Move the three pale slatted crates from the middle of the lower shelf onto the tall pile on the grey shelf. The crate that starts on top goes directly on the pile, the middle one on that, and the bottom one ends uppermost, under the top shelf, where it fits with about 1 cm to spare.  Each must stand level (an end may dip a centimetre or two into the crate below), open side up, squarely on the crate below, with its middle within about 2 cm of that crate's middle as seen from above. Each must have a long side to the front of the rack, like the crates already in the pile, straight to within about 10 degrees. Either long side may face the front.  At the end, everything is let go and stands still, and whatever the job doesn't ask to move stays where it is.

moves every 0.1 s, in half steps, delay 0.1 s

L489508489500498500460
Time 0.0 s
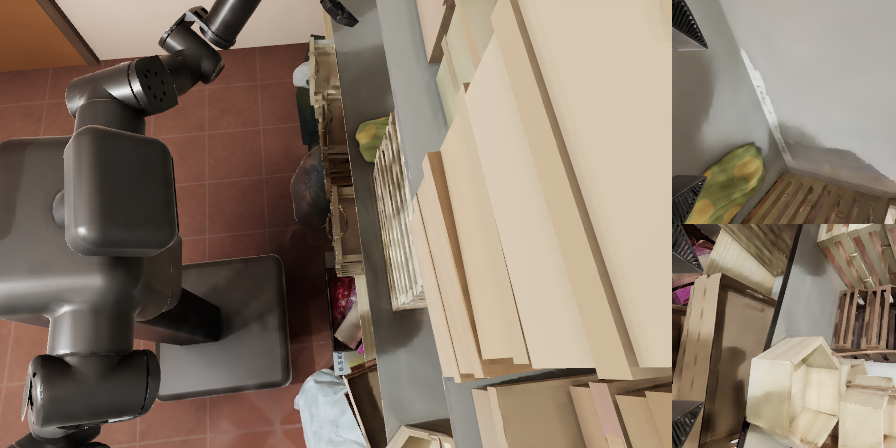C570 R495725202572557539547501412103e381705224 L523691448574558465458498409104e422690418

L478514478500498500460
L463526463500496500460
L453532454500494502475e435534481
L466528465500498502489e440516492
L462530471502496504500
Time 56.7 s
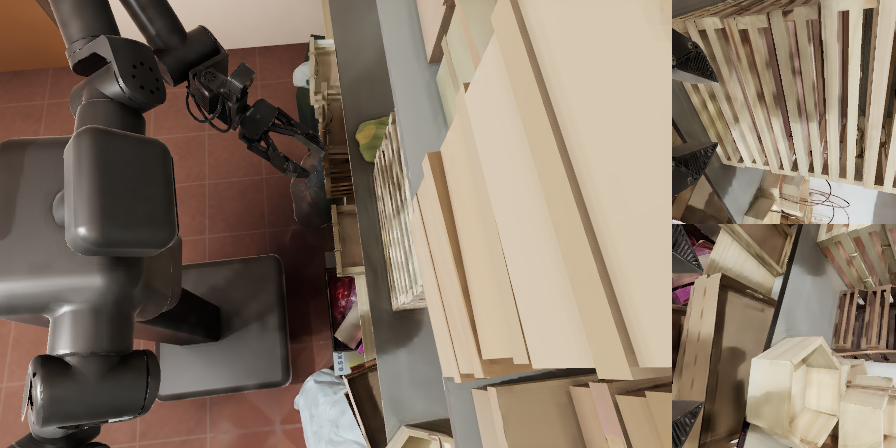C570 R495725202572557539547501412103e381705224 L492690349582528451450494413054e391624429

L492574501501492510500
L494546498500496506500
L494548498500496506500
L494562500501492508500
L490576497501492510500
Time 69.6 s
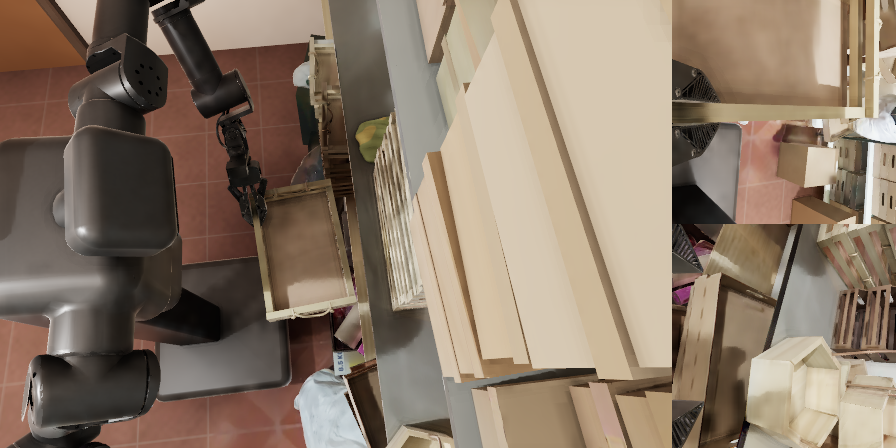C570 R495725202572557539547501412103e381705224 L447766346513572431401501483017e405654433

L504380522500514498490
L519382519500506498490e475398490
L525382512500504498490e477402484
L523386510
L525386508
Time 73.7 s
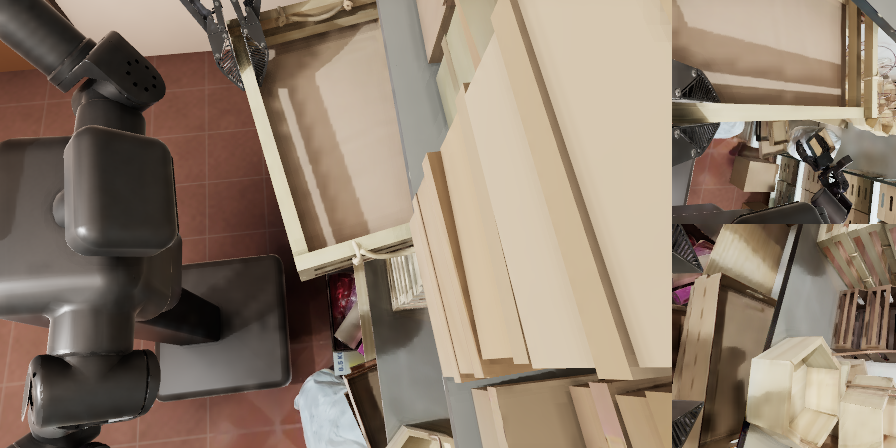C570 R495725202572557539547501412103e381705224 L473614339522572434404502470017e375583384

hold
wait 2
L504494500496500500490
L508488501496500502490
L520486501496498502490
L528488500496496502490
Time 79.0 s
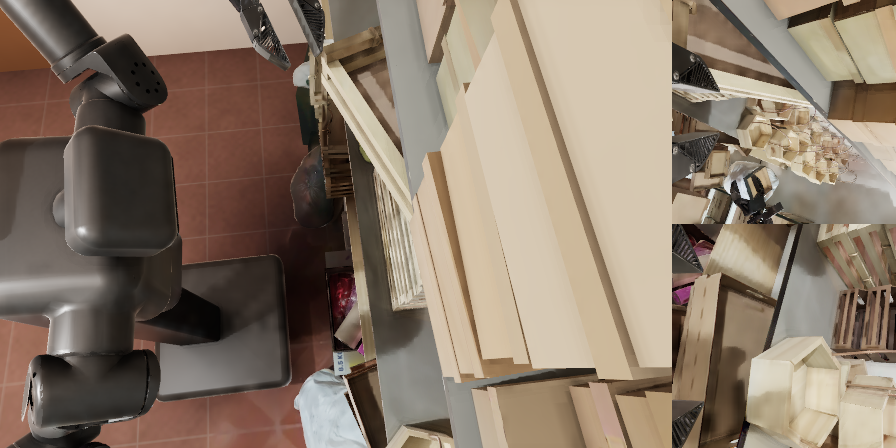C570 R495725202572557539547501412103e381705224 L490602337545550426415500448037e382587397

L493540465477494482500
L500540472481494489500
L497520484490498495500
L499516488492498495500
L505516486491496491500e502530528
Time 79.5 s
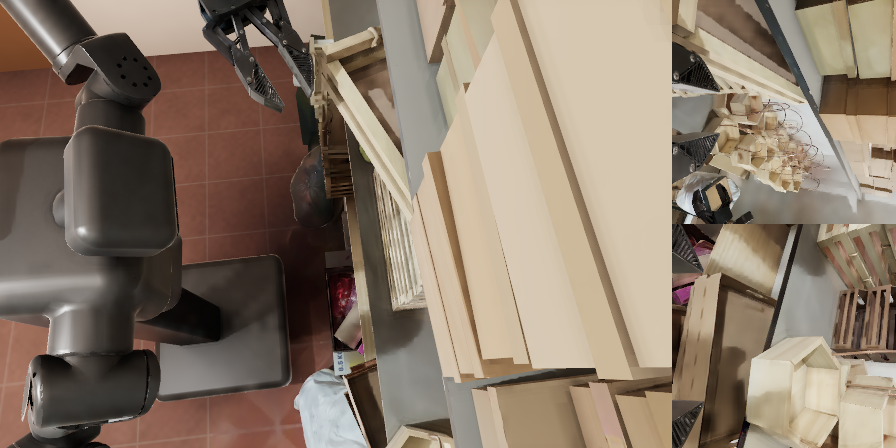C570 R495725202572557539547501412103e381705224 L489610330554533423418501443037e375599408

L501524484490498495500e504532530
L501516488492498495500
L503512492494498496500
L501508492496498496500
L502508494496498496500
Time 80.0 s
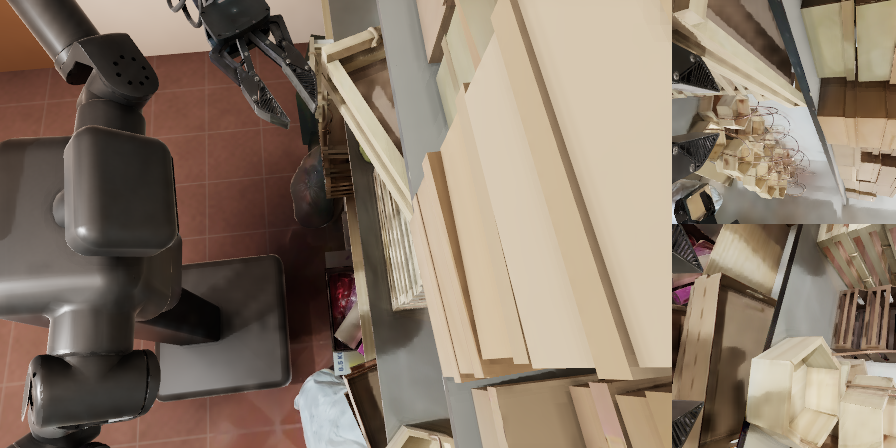C570 R495725202572557539547501412103e381705224 L490614327558525422420500441037e375605413

L502508494496498496500
L502510494494498498500
L502508494
L500504496
hold
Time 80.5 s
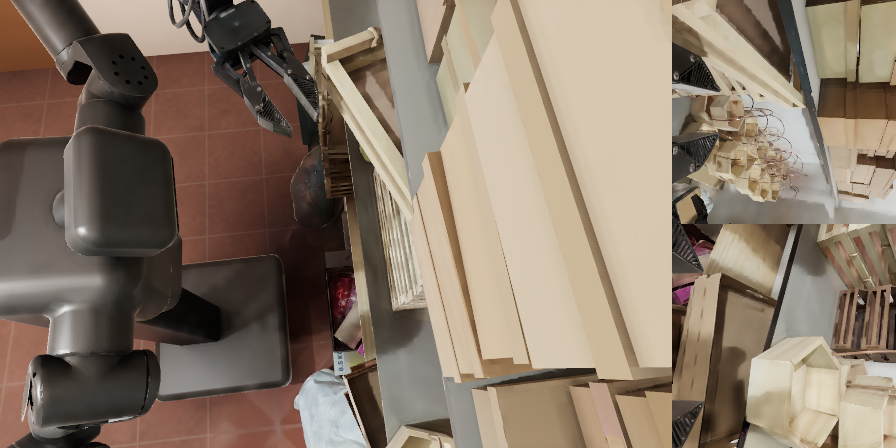C570 R495725202572557539547501412103e381705224 L491616326559521422420500439037e376607415

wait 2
L516496507
L529494512
L537494519498500498500
L538498523498498498500
L540502529496496500500
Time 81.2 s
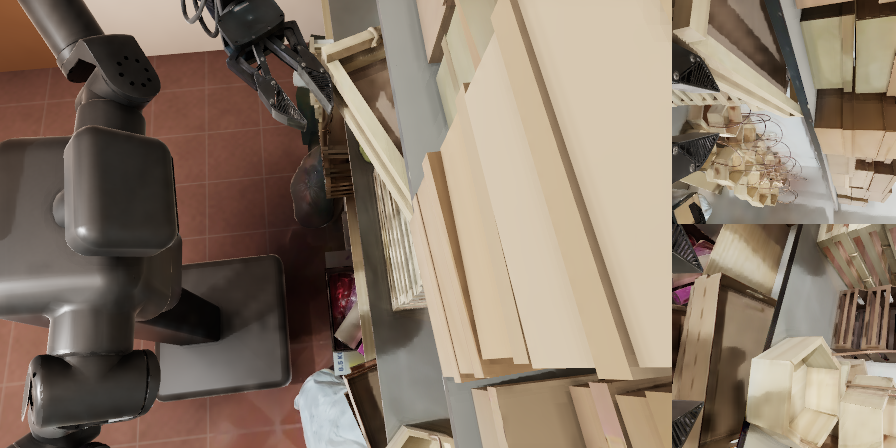C570 R495725202572557539547501412103e381705224 L497616329560520422421501439037e380606416

L542502533494494498500
L544504533494494498500
L544504533494494498500
L546504531494494498500e532518522
L546504531494494498500e534520523
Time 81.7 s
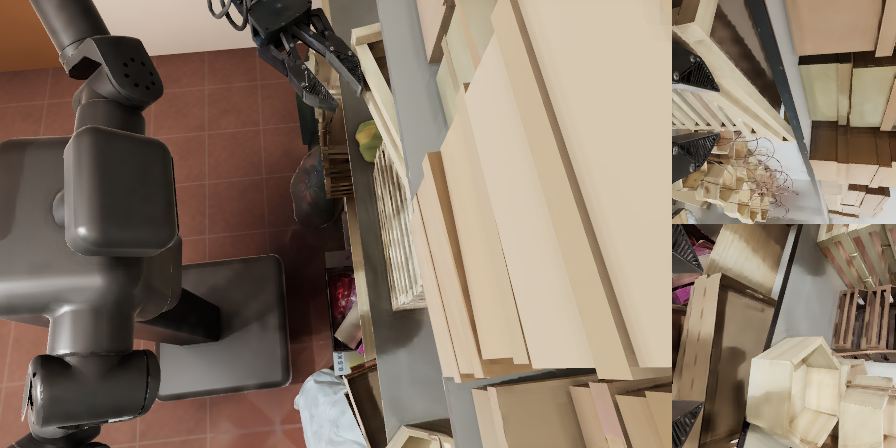C570 R495725202572557539547501412103e381705224 L507616336564515424423501436037e387607420

L544502529492496495500
L544502527492494495500
L542506525494494498500
L537504521496496500500
L527502514
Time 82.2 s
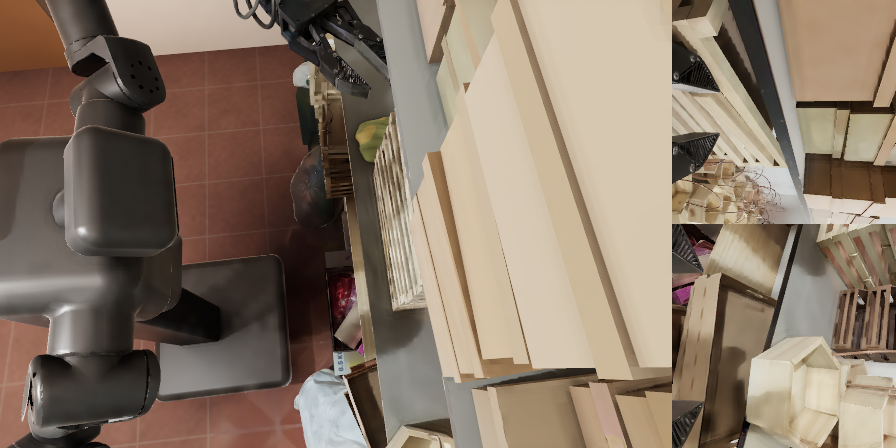C570 R495725202572557539547501412103e381705224 L517616342567509426426501433037e394611424

L523502512498496498500
L521502512
L519502509498498498500
L514500507
L512500507
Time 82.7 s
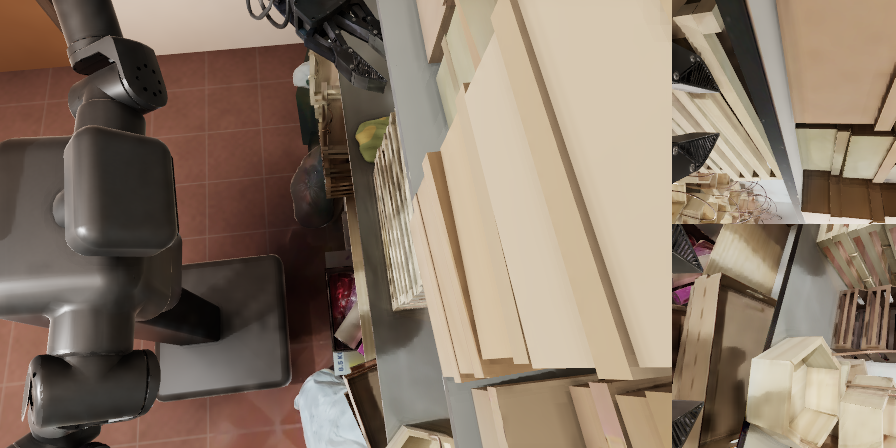C570 R495725202572557539547501412103e381705224 L522617345569507428427501431037e398612426

L513498509498498500500
L514500507
L514500507498498498500
L510500507
L506500504
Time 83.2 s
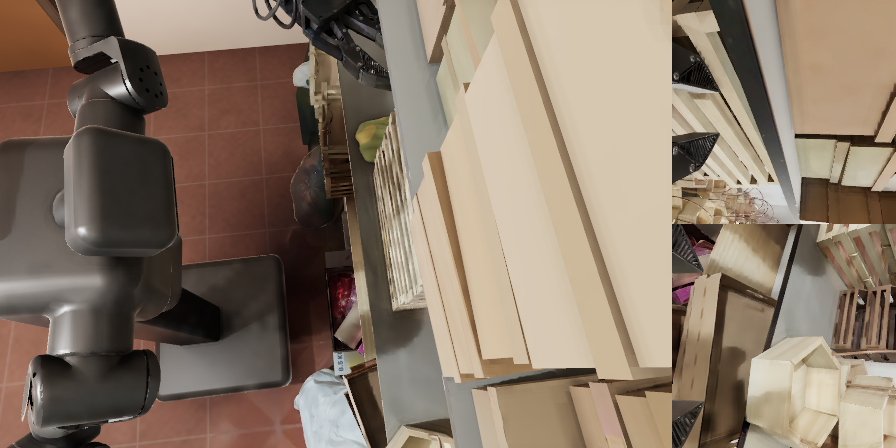C570 R495725202572557539547501412103e381705224 L524617346569506428428500431037e400613426

L504498502
L502498502
L502498502
L502498504
hold
hold
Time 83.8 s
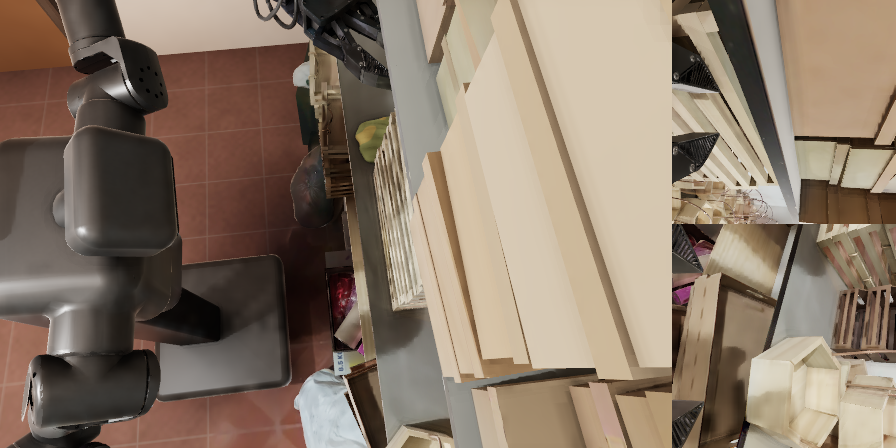C570 R495725202572557539547501412103e381705224 L525617346569505428428500430037e400613426

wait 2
L485500507
L469500512
L447498518
L434496525
L452494521
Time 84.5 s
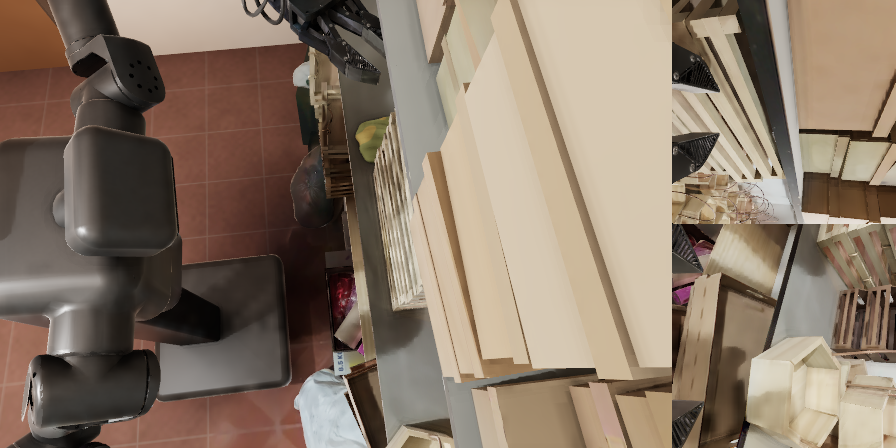C570 R495725202572557539547501412103e381705224 L518618350569506428428499431037e392614425

L458496529500498498540
L449508538500500500540
L446510546500498498532
L452514553500498498514
L456518555500498500505
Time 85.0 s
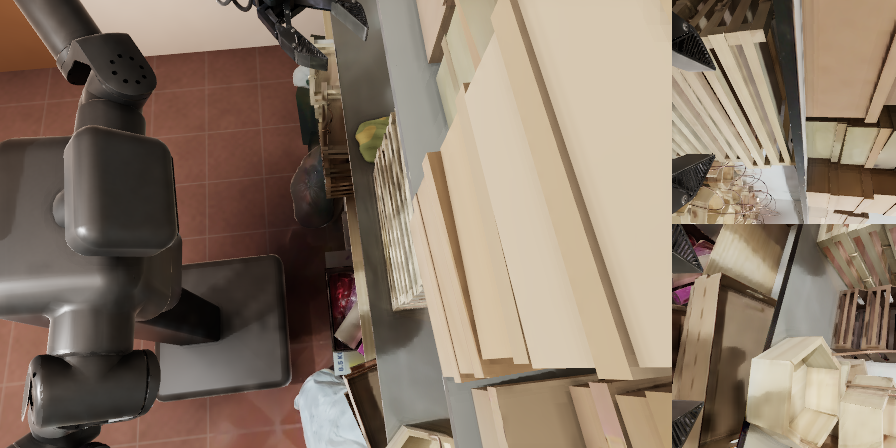C570 R495725202572557539547501412103e381705224 L506620359569505428428500431076e376614419

L462518555
L475512538e471514486
L480510531e479514490
L478510526
L480508529
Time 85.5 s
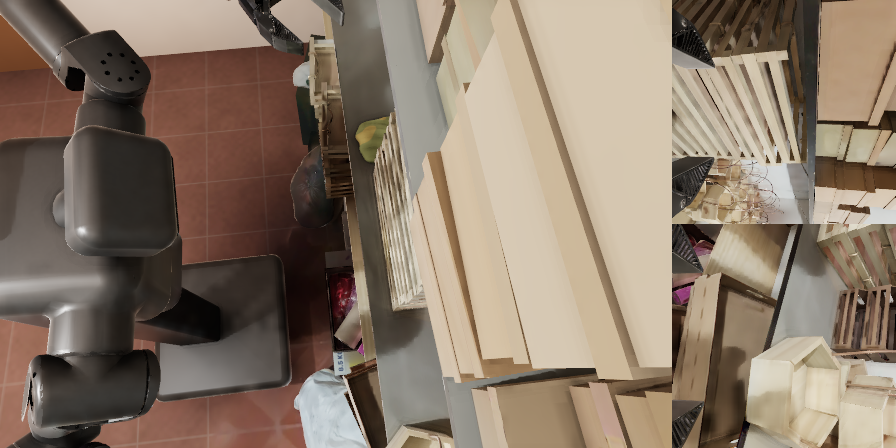C570 R495725202572557539547501412103e381705224 L498624369570505429428500430079e367616414

L484506523
L487506519
L489504515
L491504511
L493502510
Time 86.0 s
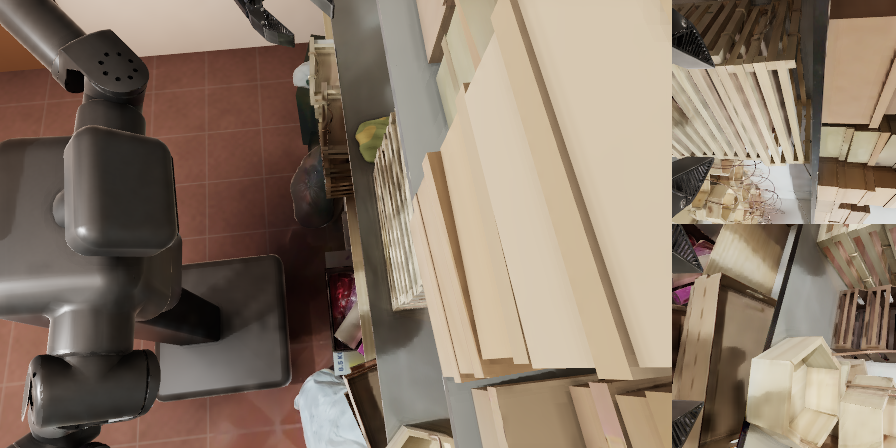C570 R495725202572557539547501412103e381705224 L495626374570505429429500430079e364617412

L491502509
L491504509
L493504510
L496500504
hold
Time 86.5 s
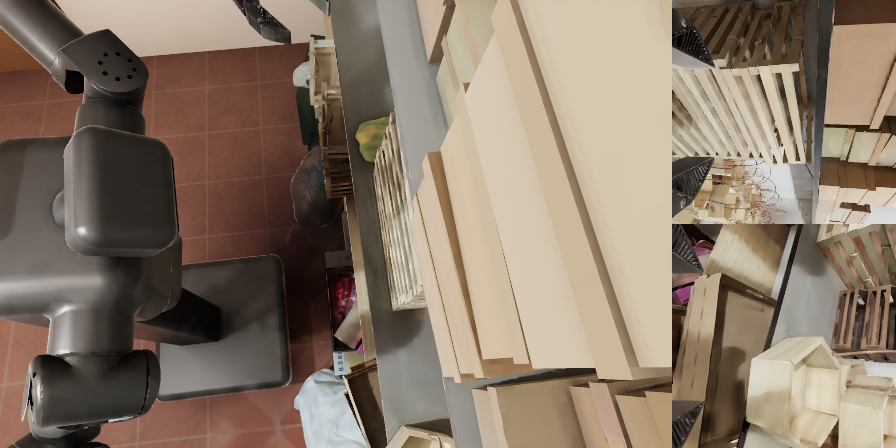C570 R495725202572557539547501412103e381705224 L493627377570505429429500430079e363617411

hold
hold
hold
hold
hold
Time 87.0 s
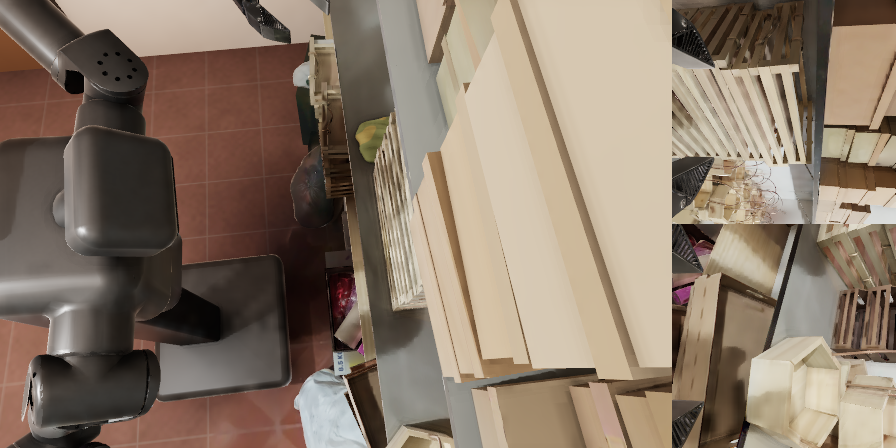C570 R495725202572557539547501412103e381705224 L493627377570505429429500430079e363617411

hold
hold
hold
hold
hold
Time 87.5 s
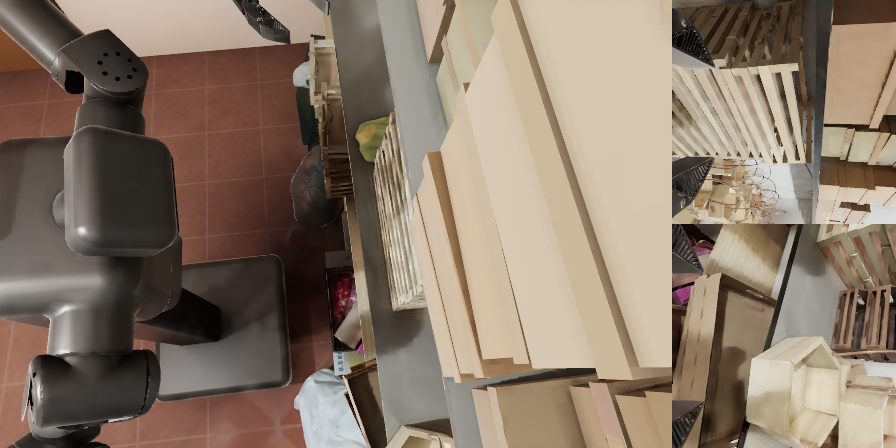C570 R495725202572557539547501412103e381705224 L493627377570505429429500430079e363617411

hold
hold
hold
hold
hold
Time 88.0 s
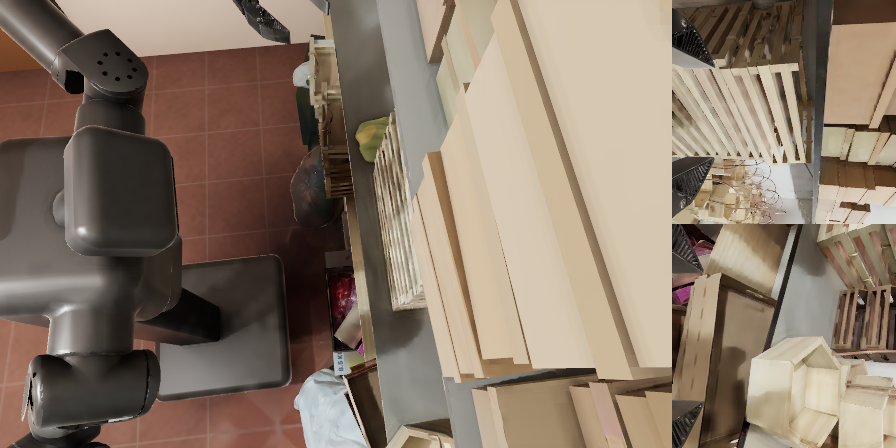C570 R495725202572557539547501412103e381705224 L493627377570505429429500430079e363617411

done
